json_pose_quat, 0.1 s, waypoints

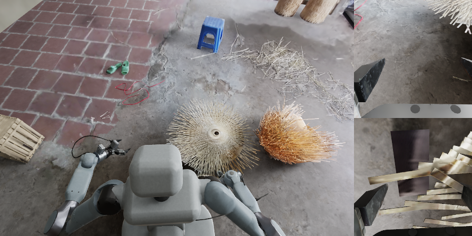R 167 -395 122, 18 2 -98, 95 25 18, 95. L 430 291 297, 59 -59 -56, -71 -71 0, 101. Camera -136 -48 1554, 52 -3 -85, -5 -100 1
{"right": {"position": [0.167, -0.395, 0.122], "rotation": [0.065, 0.609, 0.788, 0.062], "gripper": 0.095}, "left": {"position": [0.430, 0.291, 0.297], "rotation": [0.180, 0.815, -0.338, 0.435], "gripper": 0.101}}

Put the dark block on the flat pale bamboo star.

{"right": {"position": [0.169, -0.391, 0.122], "rotation": [0.047, 0.603, 0.795, 0.050], "gripper": 0.097}, "left": {"position": [0.430, 0.291, 0.298], "rotation": [0.182, 0.815, -0.336, 0.435]}}
